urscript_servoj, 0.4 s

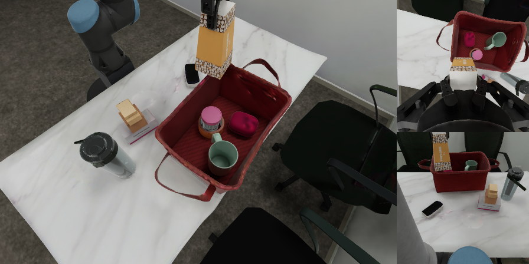R joints -181 -88 87 -90 -90 -15, 513 130 354, 0 0 -100, 25 -97 0, 59. Camera 770 -222 603, -31 33 -89, 74 67 -1
servoj([-3.1512, -1.5300, 1.5183, -1.5666, -1.5689, -0.2595])
rq_move(77)

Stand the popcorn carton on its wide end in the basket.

servoj([-3.4215, -1.3870, 1.3943, -1.5903, -1.5683, -0.4160])
rq_move(78)
